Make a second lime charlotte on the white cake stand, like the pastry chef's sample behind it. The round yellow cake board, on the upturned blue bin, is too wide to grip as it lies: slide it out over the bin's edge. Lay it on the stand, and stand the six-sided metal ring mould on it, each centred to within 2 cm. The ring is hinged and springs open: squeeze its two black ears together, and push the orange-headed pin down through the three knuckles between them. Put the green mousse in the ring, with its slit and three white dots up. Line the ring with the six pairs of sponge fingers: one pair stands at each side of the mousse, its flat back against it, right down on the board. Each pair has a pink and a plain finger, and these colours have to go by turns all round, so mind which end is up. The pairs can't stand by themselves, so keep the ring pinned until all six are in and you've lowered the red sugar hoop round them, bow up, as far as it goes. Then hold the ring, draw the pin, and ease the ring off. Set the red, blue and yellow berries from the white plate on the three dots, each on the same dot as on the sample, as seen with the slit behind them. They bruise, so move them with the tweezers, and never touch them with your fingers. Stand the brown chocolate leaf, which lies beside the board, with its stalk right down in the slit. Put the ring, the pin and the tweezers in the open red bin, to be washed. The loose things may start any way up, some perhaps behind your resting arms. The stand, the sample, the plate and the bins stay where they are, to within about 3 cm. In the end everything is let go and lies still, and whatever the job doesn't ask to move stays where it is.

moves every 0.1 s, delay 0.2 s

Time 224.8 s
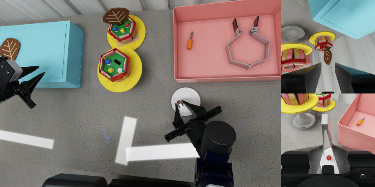C576 R500660267459555573587501549021 L398633290549563561434482572025

hold
hold
hold
hold
hold
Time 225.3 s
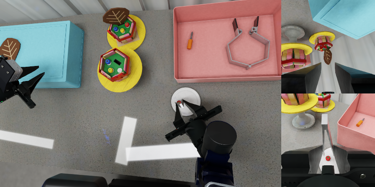C576 R500660268459554573587500549021 L398633290549563561434482572025

R500503498
R500506496
R500508497
R500507500
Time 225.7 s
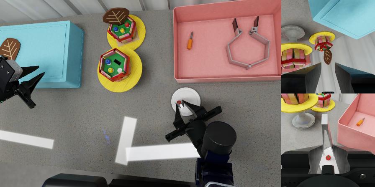C576 R500661267459554573587500549021 L398633290549563561434482572025

R500506501
R500506501
R501506501
R501506501
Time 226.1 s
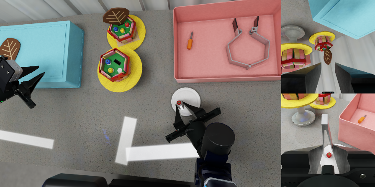C576 R500665266459555573587500549021 L398633290549563561433482572025

R500504501
hold
hold
hold
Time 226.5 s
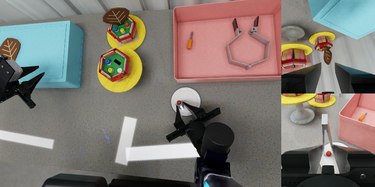C576 R500666267459554573587500549021 L398633290549563561433482572025

hold
R500500500500500500488
R500500500500500500488
R500500500500500500495
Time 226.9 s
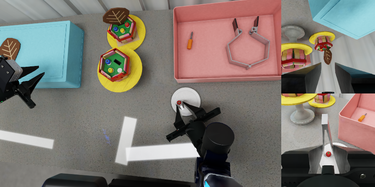C576 R500666267459554573587500549018 L398633290549563561433482572025

R500500500500500500495
R500500500500500500495
R500500500500500500504
hold
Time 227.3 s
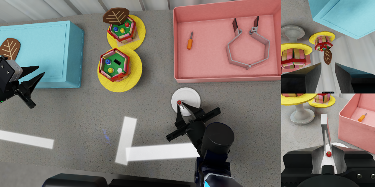C576 R500666267459554573587500549015 L398633290549563561433482572025

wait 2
R500494500
R500487500
R496472502
R493461503
R485450507498498500500
R479445510497497500500
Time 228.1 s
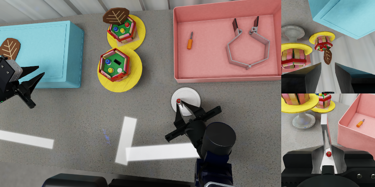C576 R498655268458552574586498550015 L398633290549563561433482572025

R472444512496496500500
R470446512495496500500
R466449514495496500500
R464451517496495500500
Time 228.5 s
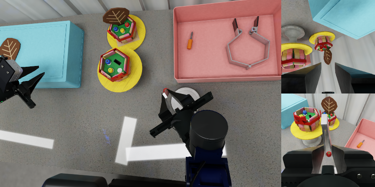C576 R489634273454552572583497556015 L398633290549563561433482572025

R456462522496494500500
R450471526496493500500
R449497526496492500500
R451515526497493500500
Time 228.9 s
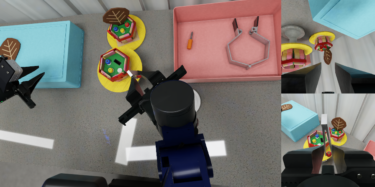C576 R469614283446554565576499565015 L398633290549563561433482572025

R471527517498496499500
R487523510
R499514507
R500509504
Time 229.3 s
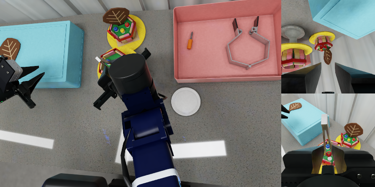C576 R456622289441556558571501571015 L398633290549563561433482572025

R501503503
R501500503
R501499502
R501500502
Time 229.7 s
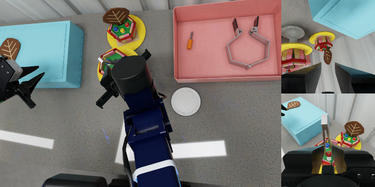C576 R456625290441556559571500571015 L398633290549563561433482572025

R501500502
hold
hold
hold
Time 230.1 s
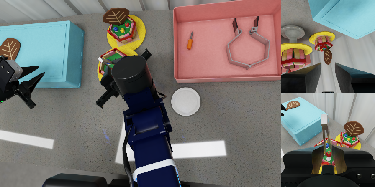C576 R456625290442556559571500570015 L398633290549563561433482572025

R501502500
R501505500
R501509500
R501510499
R500509499
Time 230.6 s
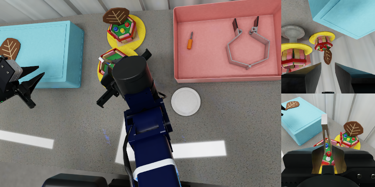C576 R456627291442556559571500570015 L398633290549563561433482572025

R500508500
R500508500
R500508499
R500507499
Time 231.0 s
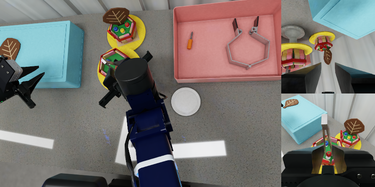C576 R456630290442556559572500570014 L398633290549563561433482572025

R500504500
hold
hold
hold
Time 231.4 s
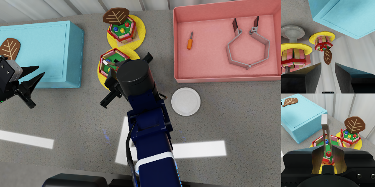C576 R456632290442556559572500570014 L398633290549563561433482572025

R500501499500500500514
R500501499500500500506
hold
hold
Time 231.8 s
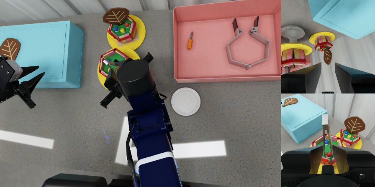C576 R456632290442556560572500570023 L398633290549563561433482572025

hold
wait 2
R500493500
R500487500
R500483500
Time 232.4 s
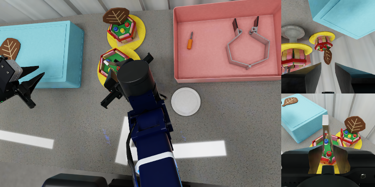C576 R456632290442556559572500570021 L398633290549563561433482572025

R500482500
R500490499
R500496499
hold
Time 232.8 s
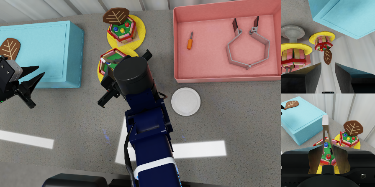C576 R456626291442555560571500570021 L398633290549563561433482572025

hold
hold
hold
hold
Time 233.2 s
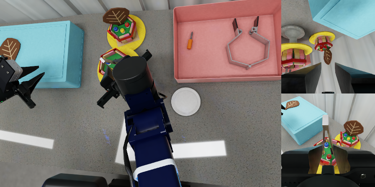C576 R456626290442556559571500570021 L398633290549563561433482572025

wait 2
R500495500500500500479 L489504504497493500515
R500490500500500500479 L477507508495486499515
R503482504502499497493 L454514515492472498507
R506476507503499494495 L438518521489462497500
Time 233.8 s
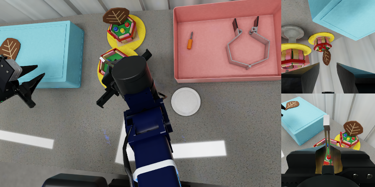C576 R456624290442556560572500570006 L395634291545564562428485568039

R518488516509497483495 L430520523488456496500
R529503525513495473495 L430519522488455495500
R537517528513493466495 L431520521488456495500
R538520527512491464495 L431521519487456495500
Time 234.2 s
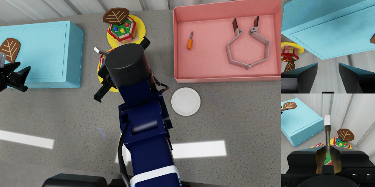C576 R461617297450558564568481571006 L371642299514573567403495525040

R538520525511490463495 L443521513489463496500
R538520524509489463495 L455521508491470497500
R540522521506489462495 L473518503494481499500
R541523520505488462495 L486514501497490500500
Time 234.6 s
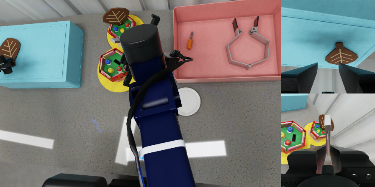C576 R475623307470566569544445571006 L349649306488581557402500478040

R542524518502487462495 L495507500499496500500
R543525516501487462495 L497502501
R544526514498487462495 L497499501
R544526513496486462495 L498499502
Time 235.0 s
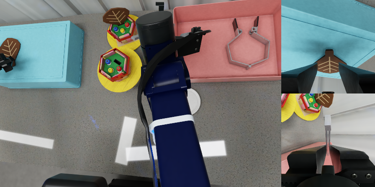C576 R490631314492572569504431572006 L346653306485583553404501471040

R544526510494486463495 L498499502
R544527508492486463495 L498500501
R545529506489485464495
R545529504488485464495
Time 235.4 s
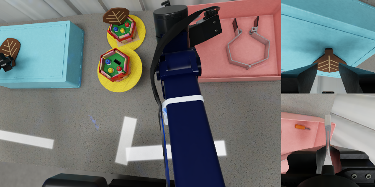C576 R504639318511574566468440573006 L346653306484583553405501470040

R545530501485485465495
R544530501484486466495
R537538500485487471495
R532547499487489476495
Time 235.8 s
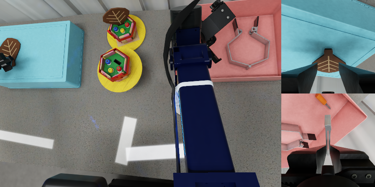C576 R520649320531575558435472571006 L346653306483583553405500470040

R519552500492493486495
R509552500497497493495
R503545501499499497495
R502539501
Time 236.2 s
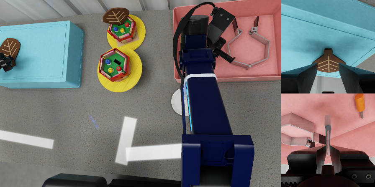C576 R530667319543574552424498565006 L346653306483583553405500470040

R502527501
R503518501
R503509501
R504504500
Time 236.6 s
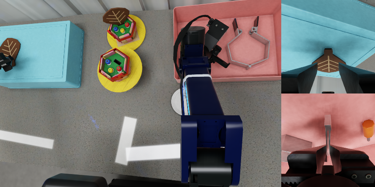C576 R529680319543574552423500564006 L346653306483583553405500470040

R503503500
R503503499
R503503499
R503504499
R502504498
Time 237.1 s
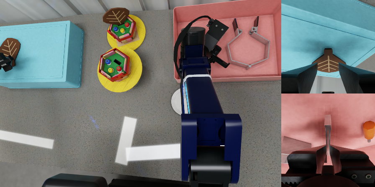C576 R529680320543573553423499564006 L346653306483583553405500470040

R501503499
hold
hold
hold
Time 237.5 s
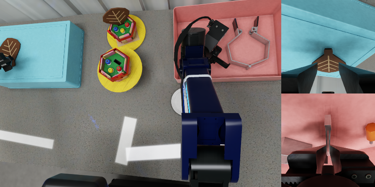C576 R530682319544573552423500564006 L346653306483583553405500470040

hold
R500499500501500500529 L501505500500499500500
R500500500500500500529 L502509500500497500500
R500500500500500500520 L501512499
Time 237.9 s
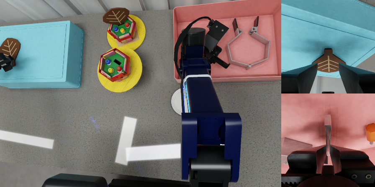C576 R530682320544573552423500564014 L346653307483583554405500470040

L502514499
R500492499 L501513499
R500484499 L501511499
R500466499 L501508499
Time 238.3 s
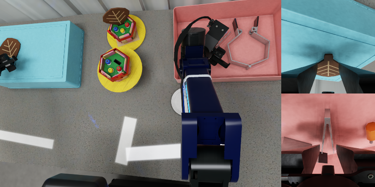C576 R530681319544573552423500564034 L346657307482583553405500467040

R500453500 L501506499
R499455500 L501504499
R499463499 L501502499
R499476498 L501502498
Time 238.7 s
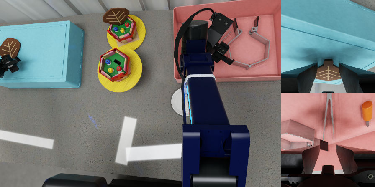C576 R531666320544572553424500565034 L346659307482583553405500467040

R499483498 L501502498
R499491499 L501502499
R499495500 L501502499
R499496500 L501502498
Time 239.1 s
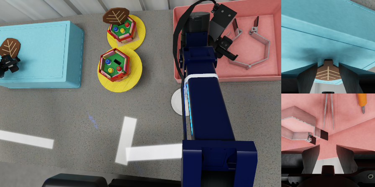C576 R530660319544573552423501564034 L346659307482582554405500467040

R499496501 L501502498
R499496501 L501502499
R499496501 L501502499
R499497501 L501501498
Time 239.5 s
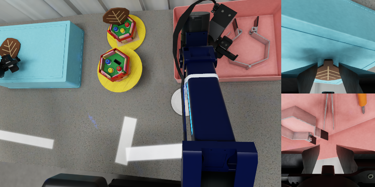C576 R530660319544573552423501564034 L346659307481582554406500467040

R500498500 L501502498
R500499500 L501502498
L501501499
hold
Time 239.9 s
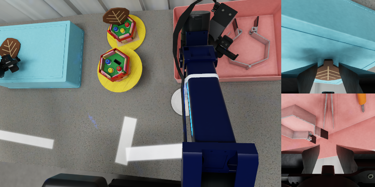C576 R530659319544573552423500564034 L346659307481582554406500467040

L501501498
hold
L500501499499500500460
L500501499499500500460
L500501500500501500476
L500500500500501500483
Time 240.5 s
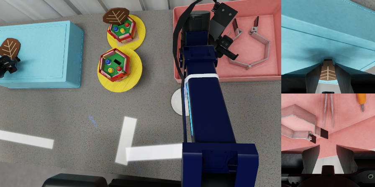C576 R530659319544573552423500564034 L345659307481582553406499467017

L501500500500501500483
L501501500500500500483
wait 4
R490496495500498505494 L501493500
R480491490500496509494 L501486500
R460480483501491518500 L515472494500505497490
R446474476501488524500 L528460490501509496490
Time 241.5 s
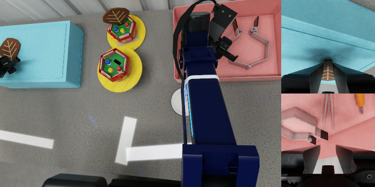C576 R528658317540575552422497563029 L346659306482584552406500467017

R440472473501486528500 L546458487503514494490
R439473472500486528500 L557463483504517492490
R439474470499486528500 L563469478503519490490
R439473470500486528500 L563469479504519490490
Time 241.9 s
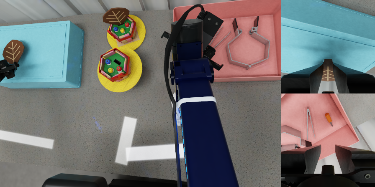C576 R506647307505582557418470549029 L363649297498586551402508483017

R439472470500486528500 L563468480505519491490
R439471471500486528500 L564468479505519491490
R440469471501486528500 L564468479504519490490
R440467471502486529500 L564468479504519490490
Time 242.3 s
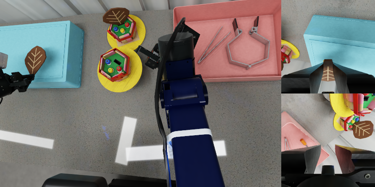C576 R484637295466577554426443536029 L388641286523585547403522507017

R440466472502486529500 L564469477504519489490
R440465472502486529500 L564469477504519489490
R448469476502487525500 L555471481504517490490
R457473481502489521500 L548473484504514491490
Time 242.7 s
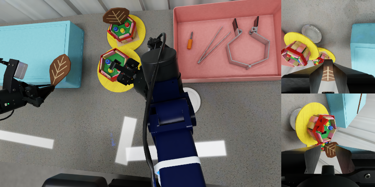C576 R461627283433559545446419525029 L414633275546581538412535531017

R472481488502493514500 L532478491504510494490
R481486492501496509500 L522481496505506495490
R491491497502498505500 L510485502505503497490
R496494499502498503500 L504486506505501498490
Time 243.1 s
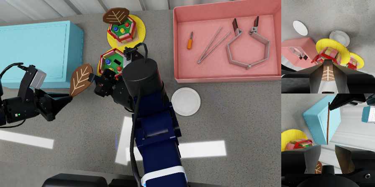C576 R449621278419545538461410521029 L428629268557577529420543543017

R499495500 L501488507505500499490
R499495500 L501488508505500499490
R499496501 L501487508506500499490
R499496501 L501488508506500499490
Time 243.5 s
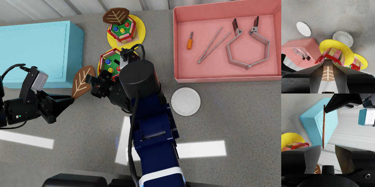C576 R448620277418543538462410521029 L428628267558576529421543544017

R500496501 L501490507505500499490
R500498500 L501493505503500499490
L500496503
L500498501
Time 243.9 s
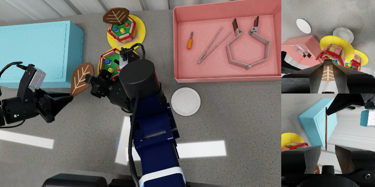C576 R448619277417542537463409520029 L429626269558575532421542545017

hold
hold
hold
hold
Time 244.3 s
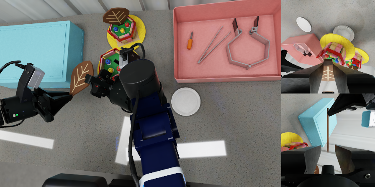C576 R448619278417542537463409519029 L429625269559574532422542546017

R495503502
R491506503
R493507503
R494506503
R494505505
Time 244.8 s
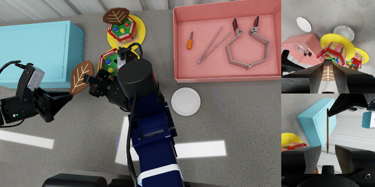C576 R445620278417541537463409518029 L429625269559574532422542546017

R493505505
R493505505
R494505505
R494506505
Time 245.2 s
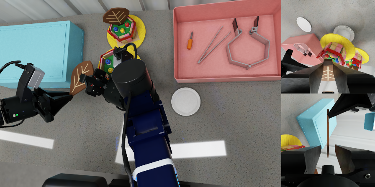C576 R443621279417541537463409518029 L429625269559574532422542546018

R496505503
R498503502
R499502502
R500503502
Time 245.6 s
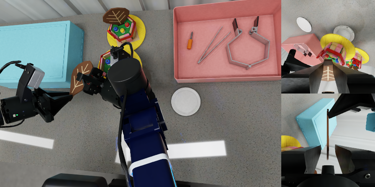C576 R441622280417541537463409518029 L429625269559574532422542546018

R500503501
R500503501
R500502501
hold
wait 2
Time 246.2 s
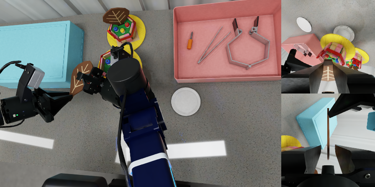C576 R441623280417542537463409519029 L429625269559574532422542546018

R500500500499500500472
R500500500499500500472
R500501499499500500487
hold
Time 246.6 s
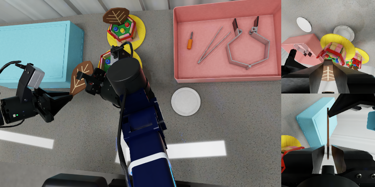C576 R441623280417542538463409519004 L429625269559574532422542546018

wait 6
L500500500500500500523
L500500500500500500523
L500500500500500500518
R500498501
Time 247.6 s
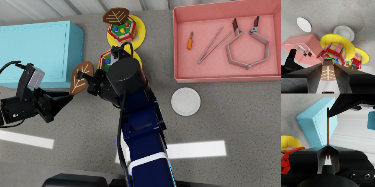C576 R441623280417542537463409520003 L429625269559574532422542546037

R500498501
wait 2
R501500502 L496495498
R502501502 L492490496
R507496510514497497497 L472489499500494505500
